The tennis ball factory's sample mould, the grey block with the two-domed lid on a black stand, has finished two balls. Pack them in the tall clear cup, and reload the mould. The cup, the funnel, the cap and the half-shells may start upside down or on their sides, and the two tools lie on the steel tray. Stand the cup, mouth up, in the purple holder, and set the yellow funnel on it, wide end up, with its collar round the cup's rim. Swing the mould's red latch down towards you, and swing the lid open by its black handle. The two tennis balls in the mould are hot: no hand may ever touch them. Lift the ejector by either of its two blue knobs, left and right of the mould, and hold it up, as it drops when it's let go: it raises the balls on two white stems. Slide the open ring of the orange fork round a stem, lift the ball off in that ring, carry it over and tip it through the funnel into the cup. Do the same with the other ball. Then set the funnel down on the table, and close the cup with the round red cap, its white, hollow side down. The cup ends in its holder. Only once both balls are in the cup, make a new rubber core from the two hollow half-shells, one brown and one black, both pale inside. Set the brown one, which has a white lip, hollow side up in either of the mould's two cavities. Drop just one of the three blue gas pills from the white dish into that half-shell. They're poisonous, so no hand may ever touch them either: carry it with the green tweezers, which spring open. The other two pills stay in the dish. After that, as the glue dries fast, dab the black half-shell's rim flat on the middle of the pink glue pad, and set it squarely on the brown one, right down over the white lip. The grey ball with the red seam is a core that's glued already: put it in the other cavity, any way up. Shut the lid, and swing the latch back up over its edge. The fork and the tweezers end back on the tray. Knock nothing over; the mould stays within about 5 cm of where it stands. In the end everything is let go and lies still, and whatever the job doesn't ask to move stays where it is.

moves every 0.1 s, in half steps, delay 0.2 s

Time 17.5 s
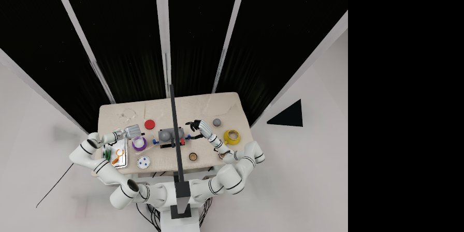C560 R517757374402509482483413547090e602742332 L430798385501600500594499534073e399698324

hold
hold
hold
L499502498500500500527
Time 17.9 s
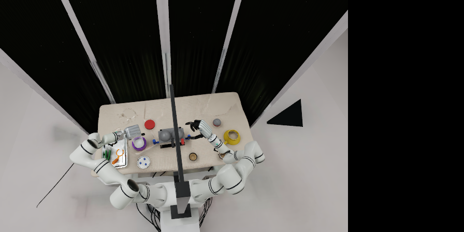C560 R517757374402509482483413547090e602742332 L430799385501600500594499535073e399699324

L499502498500500500527
L500502500500500500514
L504498499500502500505
hold
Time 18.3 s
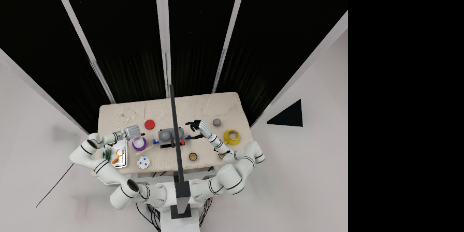C560 R517757374402509482483413547090e602742332 L429799385501600500594499535088e399699324

hold
hold
R514510504499502493500 L500484500
R530520509499504486500 L500470500
R559540516497508471500 L493450503502496493500
